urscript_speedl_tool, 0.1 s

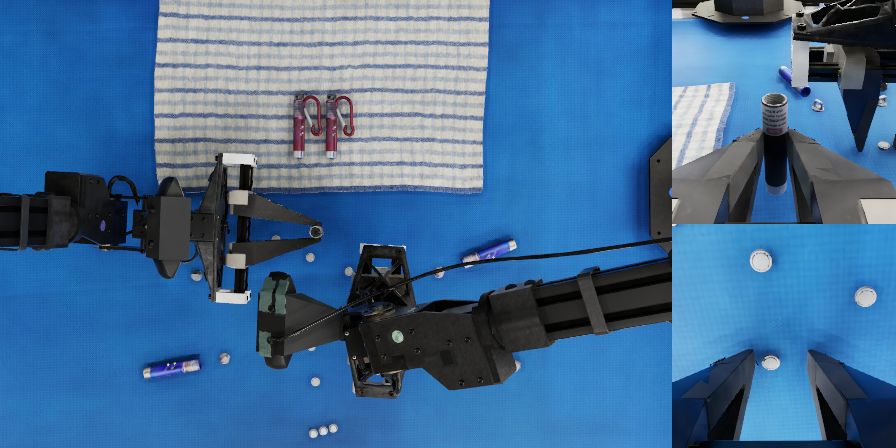R 53 848 -99, 1 100 1, 5 -1 100, 27. L -19 792 -11, 100 1 -5, -5 0 -100, 10. Camera 860, 1 100 0, 100 -1 0

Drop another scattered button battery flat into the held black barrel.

speedl(in_tool([0.000, 0.000, 0.000, 0.00, 0.00, 0.00]), a=5) # right
rq_move(135) # right
speedl(in_tool([-0.023, 0.002, -0.003, 0.00, 0.00, 0.00]), a=5) # left
rq_move(255) # left
